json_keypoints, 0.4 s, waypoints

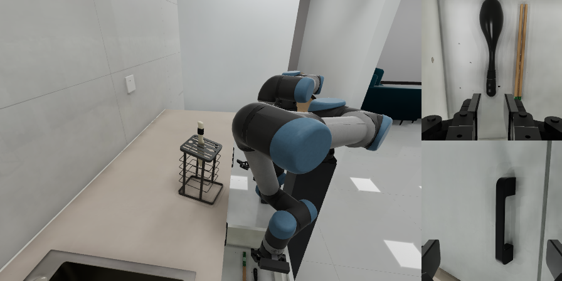R 283 1 221, 76 -64 0, 64 76 -1, 85. L 188 634 144, 7 -12 -99, 100 0 7, 20. Camera 328 1123 952, 13 -87 -48, -99 -14 0
{"right": {"points": [191.5, 78.0, 220.4, 249.5, -39.4, 220.9, 317.0, 40.7, 220.3]}, "left": {"points": [179.6, 648.5, 262.9, 208.1, 634.2, 145.5, 168.2, 634.3, 142.6]}}

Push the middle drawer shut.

{"right": {"points": [191.6, 78.1, 220.4, 249.5, -39.4, 220.9, 317.1, 40.8, 220.4]}, "left": {"points": [45.8, 631.3, 297.5, 113.3, 611.2, 198.3, 76.7, 611.6, 181.5]}}
